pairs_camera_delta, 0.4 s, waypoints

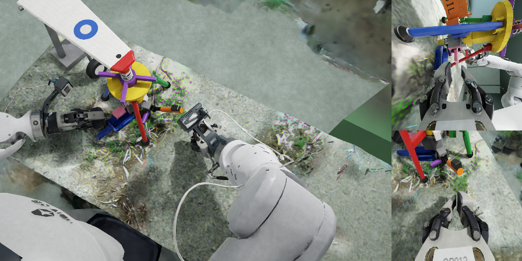R -9 -4 965, -55 -37 75, 74 -63 23, 0. L -250 -39 965, 97 -16 18, 16 -17 -97, 21. Camera 956, 0 -34 -94

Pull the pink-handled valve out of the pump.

R: position x=+0 y=+0 z=+0 rotation rx=+0.0 ry=+0.1 rz=+0.0 | L: position x=+32 y=-5 z=+5 rotation rx=-0.1 ry=+0.1 rz=-0.2 grip=-1
